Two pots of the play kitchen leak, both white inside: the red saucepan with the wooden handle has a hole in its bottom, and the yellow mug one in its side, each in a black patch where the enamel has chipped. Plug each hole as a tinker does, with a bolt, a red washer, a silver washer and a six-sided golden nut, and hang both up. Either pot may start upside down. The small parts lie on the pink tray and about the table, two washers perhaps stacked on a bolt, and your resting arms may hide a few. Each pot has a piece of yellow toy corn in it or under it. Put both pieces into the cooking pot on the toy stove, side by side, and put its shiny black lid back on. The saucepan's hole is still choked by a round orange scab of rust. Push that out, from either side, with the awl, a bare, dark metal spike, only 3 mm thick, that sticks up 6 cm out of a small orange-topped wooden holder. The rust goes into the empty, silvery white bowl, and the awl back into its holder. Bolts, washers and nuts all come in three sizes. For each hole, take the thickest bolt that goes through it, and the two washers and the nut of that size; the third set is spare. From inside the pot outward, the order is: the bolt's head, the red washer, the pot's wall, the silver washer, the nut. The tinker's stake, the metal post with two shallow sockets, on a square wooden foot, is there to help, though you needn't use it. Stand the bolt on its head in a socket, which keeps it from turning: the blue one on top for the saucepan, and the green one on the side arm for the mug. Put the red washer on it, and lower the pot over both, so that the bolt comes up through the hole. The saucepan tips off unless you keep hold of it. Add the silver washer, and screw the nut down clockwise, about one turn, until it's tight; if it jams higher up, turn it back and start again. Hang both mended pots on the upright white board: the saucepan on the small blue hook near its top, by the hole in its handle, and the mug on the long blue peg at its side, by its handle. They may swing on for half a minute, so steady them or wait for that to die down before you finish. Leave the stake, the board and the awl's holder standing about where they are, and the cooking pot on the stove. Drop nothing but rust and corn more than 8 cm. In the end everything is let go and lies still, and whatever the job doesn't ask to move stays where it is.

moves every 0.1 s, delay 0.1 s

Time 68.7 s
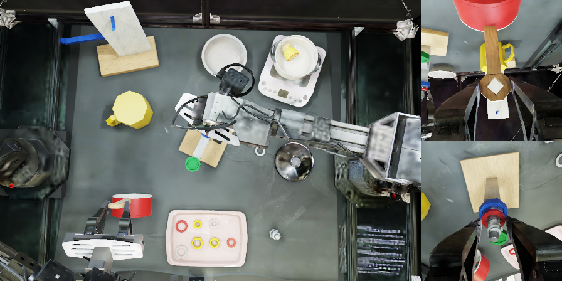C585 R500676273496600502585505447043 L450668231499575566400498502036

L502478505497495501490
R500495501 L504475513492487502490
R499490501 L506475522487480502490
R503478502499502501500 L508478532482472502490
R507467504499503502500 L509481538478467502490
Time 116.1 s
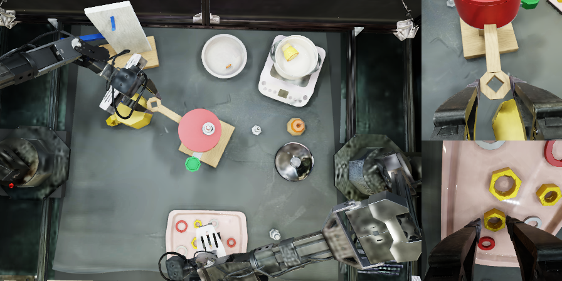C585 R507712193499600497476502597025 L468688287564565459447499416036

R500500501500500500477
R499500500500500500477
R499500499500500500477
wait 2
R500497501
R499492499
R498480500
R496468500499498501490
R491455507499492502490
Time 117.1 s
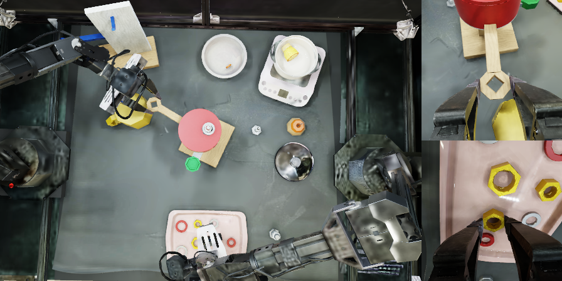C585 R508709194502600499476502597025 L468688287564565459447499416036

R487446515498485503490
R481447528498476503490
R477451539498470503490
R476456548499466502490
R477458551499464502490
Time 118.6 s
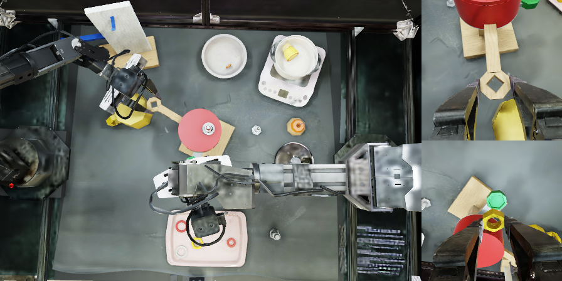C585 R498666252505600501408505462025 L468688287564565459447499416036

R510461549499463502490
R512463547499464502490
R513472538499470502490
R513481530500476502490
R510492519500485502490
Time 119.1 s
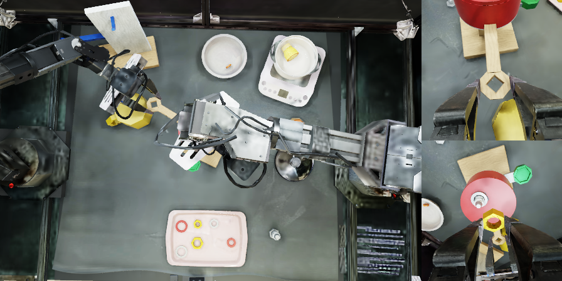C585 R501656271503600502440504420025 L468688287564565459447499416036

R508502511500491501490
R506505506500496501490
R505505503
R505500504
R504498503
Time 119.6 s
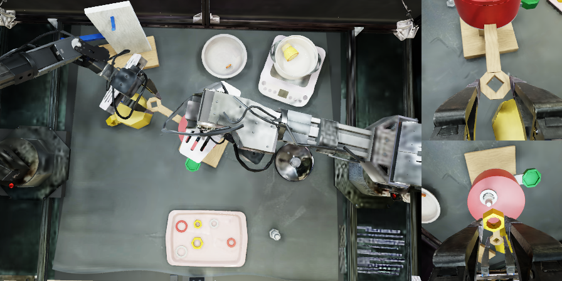C585 R503659272502600502447503416025 L468688287564565459447499416036

R504496503
R504496504
R503496504
R503495504
R503496503
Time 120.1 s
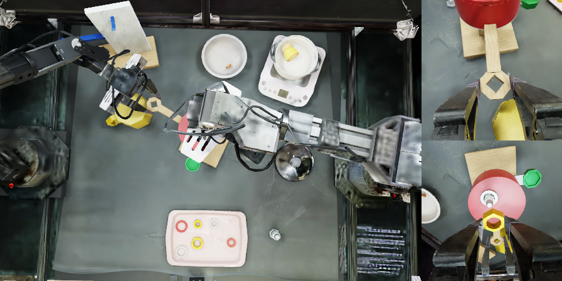C585 R503658273502600502447503415025 L468688287564565459447499416036

R502498502
hold
hold
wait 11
R500504500
R500508500
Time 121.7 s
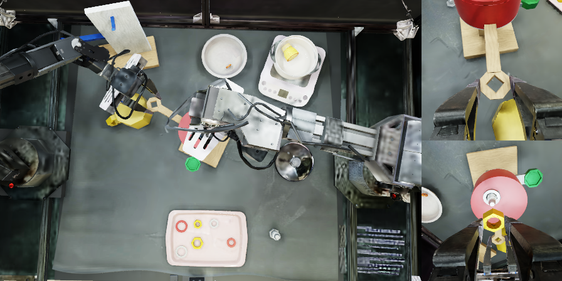C585 R504658273502600502447503415025 L468688287564565459447499416036

R500514499
R500517500
R500517500
R500514500
R500510500
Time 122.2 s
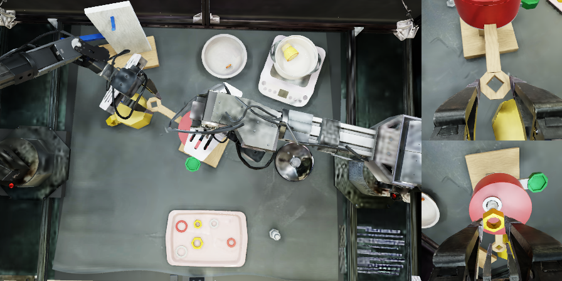C585 R504665273502600502447503415025 L468688287564565459447499416036

R500507500
R500503500
hold
hold
hold
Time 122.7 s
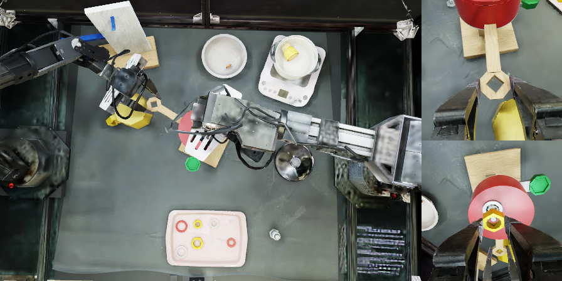C585 R504666273502600502447503415025 L468688287564565459447499416036

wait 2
R499501500
hold
R500503500
R499504500
R500505500
R500506499
R500505500
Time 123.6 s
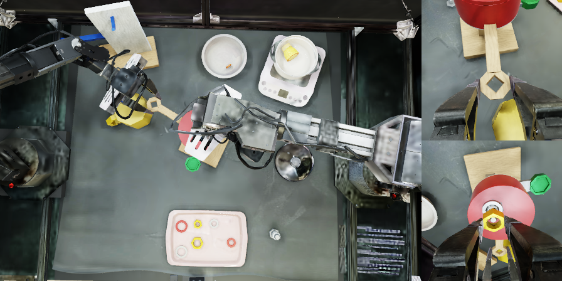C585 R504668273501600502447503415025 L468688287564565459447499416036

R500505500
R500506500
R500506500
R500506499
R500506499
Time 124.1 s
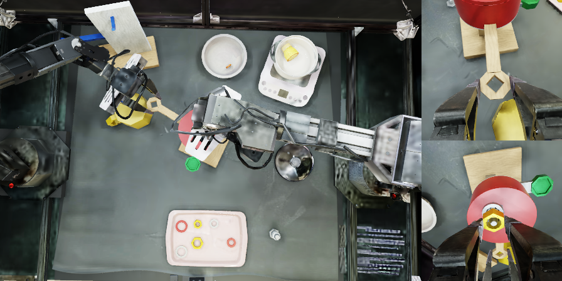C585 R504669273501600502447503415025 L468688287564565459447499416036

R500507499
R499505499
R499505499
R500508499
R500509499
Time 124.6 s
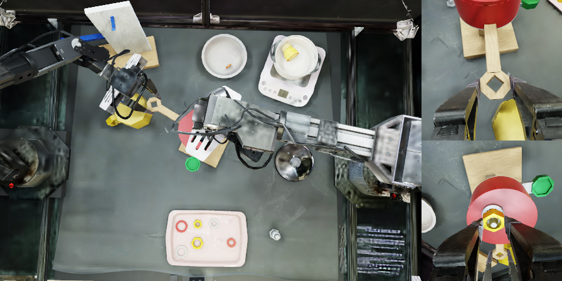C585 R504670273501600502447502415025 L468688287564565459447499416036

R500508499
R500500500500500500490
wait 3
R500501500500524500490
R500502500499547500490
R499504499499559500490
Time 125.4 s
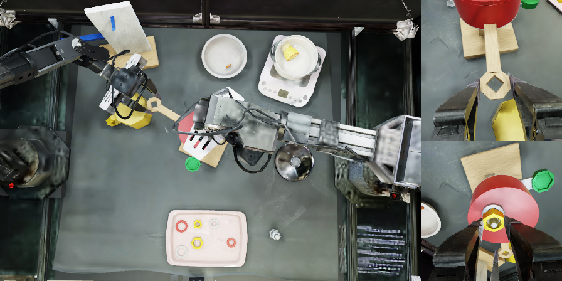C585 R504670273500600502425501434025 L468688287564565459447499415036

R498506498499561500490
R498508498499562500490
R497508499499562500490
R497510499498561499490
R497509499498561499490
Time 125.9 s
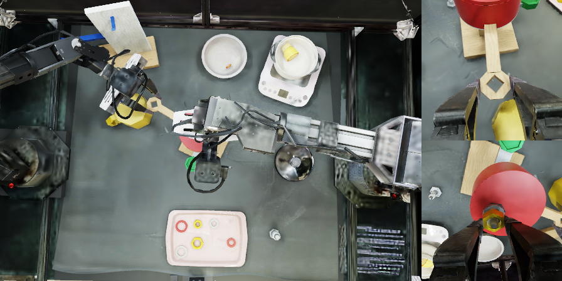C585 R504670271498600499404499529025 L468688287564565459447499415036

R498509500498562499490
R498508500498562499490
R498508501498562498490
R498508502498562499490
R499508502498562499490
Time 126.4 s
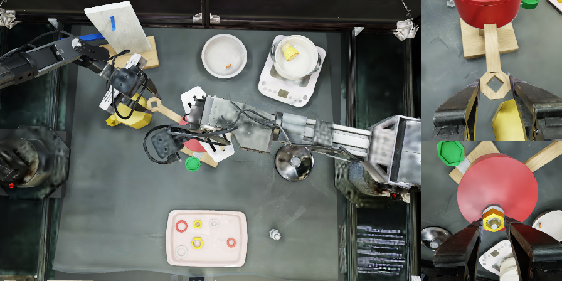C585 R502671269496600499475500597025 L468688287564565459447499415036

R499507501498562499490
R499507502497563499490
R499506502498563499490
R499507502498562499490
R499506501498561499490
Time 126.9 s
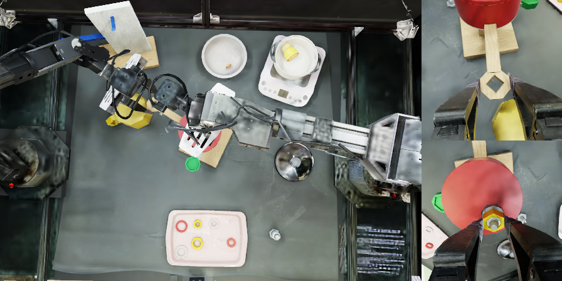C585 R500671270494600500570504571025 L468688287564565459447499415036

R499508501498562499490
R500508501498562499490
R500508501499562500490
R500508500499562499490
R500507500499554499490
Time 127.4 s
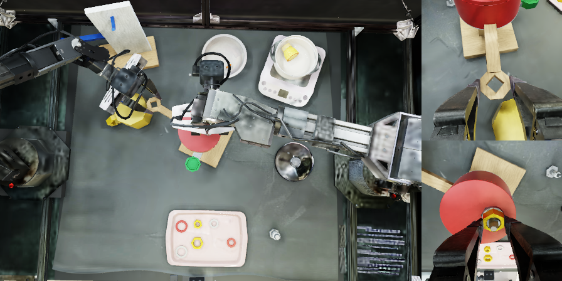C585 R500672273494600502597506477025 L468689287564565459446499416036

R500507500499545499490
R500507500499540499490
R500506499499539499490
R500506499500533499490
R501506499500528499490
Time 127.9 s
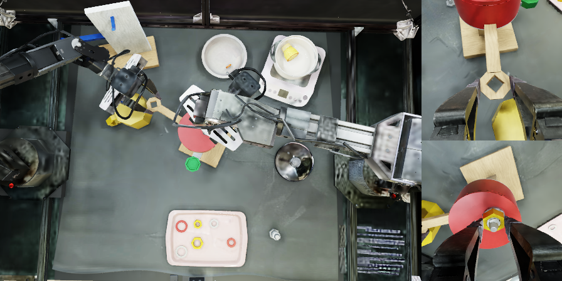C585 R501672274496600503562505422025 L468689287564565459446499416036

R500506499500525499490
R501506500500525499490
R500506499500525499490
R500506500500525499490
R500506500500524499490
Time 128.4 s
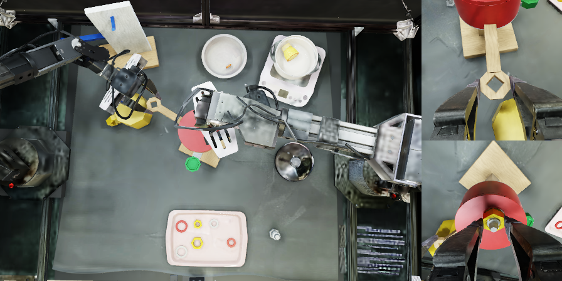C585 R502672274497600503526504404025 L468689287564565459446499416036

R500500500500500500490
R500500500500500500490
hold
R500501501500503500490
hold
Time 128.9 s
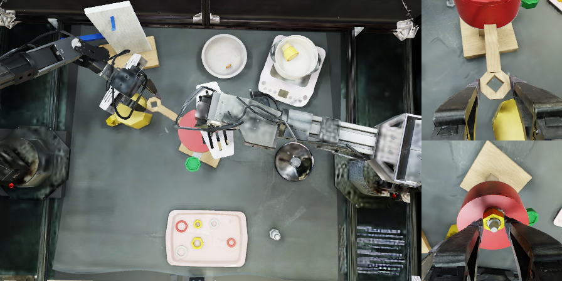C585 R502672274497600503520504402025 L468688287564565459446499416036

hold
R500501500500501500519
R500500500500501500519
R500501500500501500515
hold
hold
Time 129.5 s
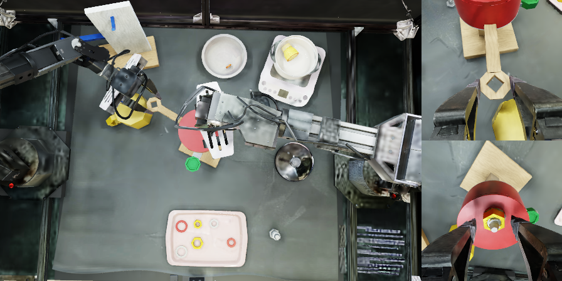C585 R502672274497600503519504402042 L468688287564565459446499416036

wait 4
R500495500
R499489500
R500477500
R500466499
R511461498 L500498500
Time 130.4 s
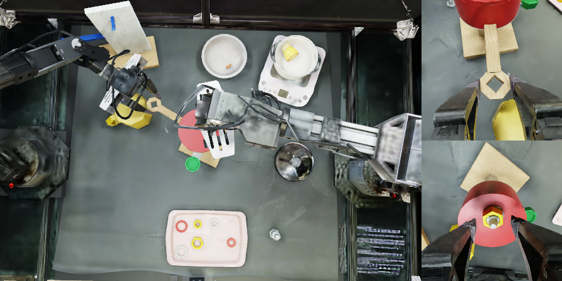C585 R503667274498600503519503402042 L468688287564565459446499416036

R522459495 L501496500
R539466492 L501488501
R552477489 L501481502
R561485487 L501469503
R565490486 L501461502502501498490
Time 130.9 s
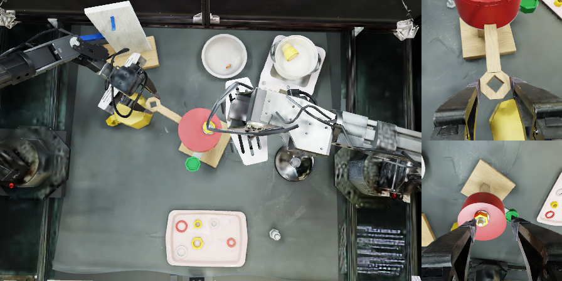C585 R521653270496600503518504402042 L468684287563565458448496415036

R560494487 L501454502502502497490
R553498489 L501451502503502498490
R538501493 L501450503504502498490
R527503495 L500451503505502499490
R513505497 L498452509512505499490
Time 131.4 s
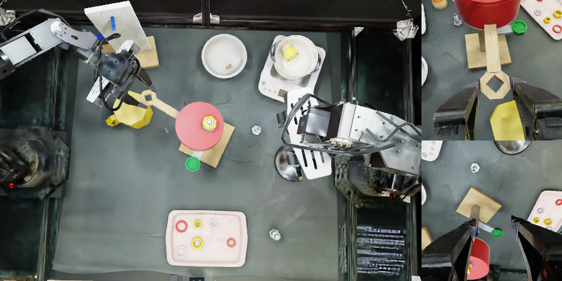C585 R542649265495600504518505402042 L468665287564565458447497415036

R505505499 L496453513517508500490
R500506500499500497500 L492453523527511501490
R499505500 L488452530533513502490
R499506500 L483460535537512506490
R498505501 L480467537539512510490
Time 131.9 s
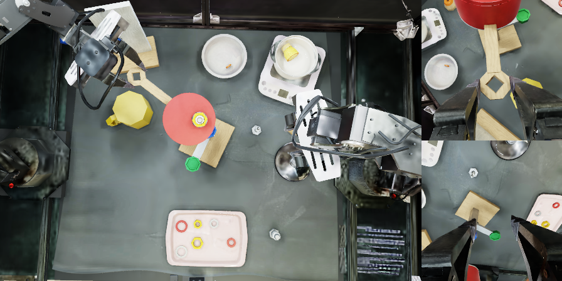C585 R544649264495600503518504402042 L464648298555580475434523429036

R498505501 L479484536538511515490
R499504500 L478496536536510519490
L479506534533509521490
L482510533531509521490
L487509531525508516490
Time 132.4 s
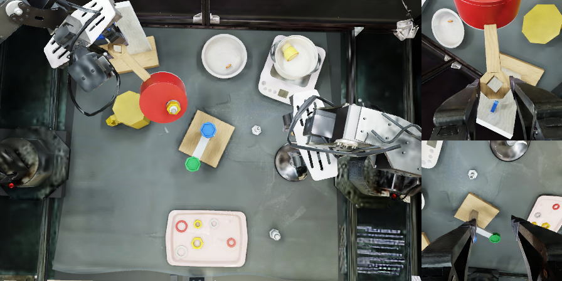C585 R544651265497600503518503402042 L455647312529595513416531456036

L489512528519507513490
L492514523511504508490
L495514520506502504490
L497510515503501502490
L495507514
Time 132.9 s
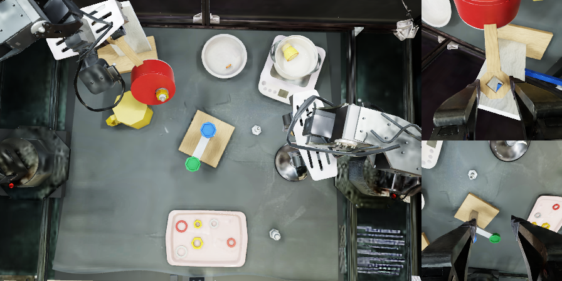C585 R544651265497600503518503402042 L453652320521594526410529467036

L496505510
L497503507
L497502506
L497502506
L497502505
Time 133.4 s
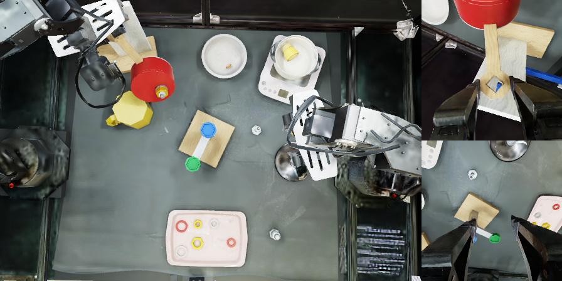C585 R544651265497600503518503402042 L452653321520594526410528467036

L498501503
hold
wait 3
L499501501
L499502502500499500490
L498503505499498499490
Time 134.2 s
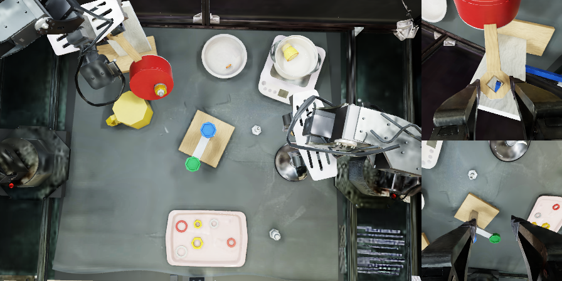C585 R544651265497600503518503402042 L451654322519594527410528467036

L498504506
L497505506
L498506505
L500504503
L500503501
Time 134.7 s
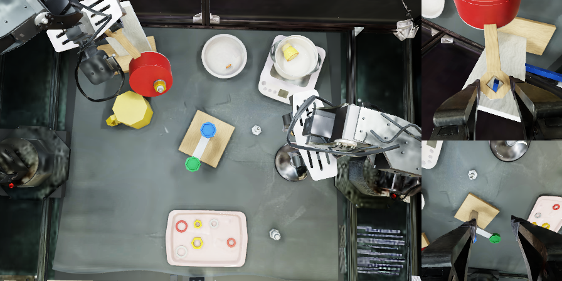C585 R544651265497600503518503402042 L450655325520594527411528465036

L501502500
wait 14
L500501500
L499501501
hold
L499503501
L498503502
L498504503
L498505504
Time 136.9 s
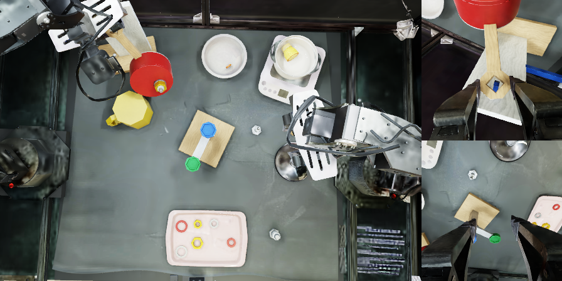C585 R544651265497600503518503402042 L450657325520594526411528466036

L498506505
L498507505501500500490
L498506506503500501490
L497505507511500503490
L496504506518500506490
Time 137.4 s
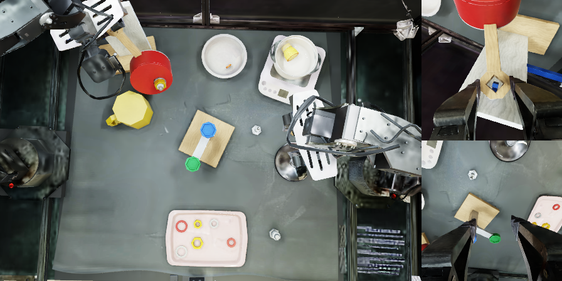C585 R544651265497600503518503402042 L449659328518593531410529466036

L499501504524501508490
L498500503526501509490
L499500503522503513490
L499500503518504516490
L499500502510504521490
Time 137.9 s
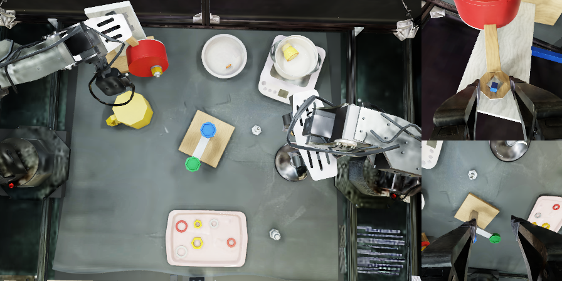C585 R544651265497600503518503402042 L449659330506580560406524478036

L499501501504503525490
L499501500501501522490
L500500500500500500490
L500500500500500500490
hold
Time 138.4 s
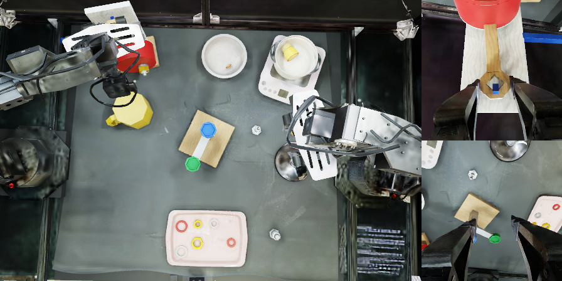C585 R544651265497600503518503402042 L449659330494578563402508481036

hold
hold
hold
hold
hold
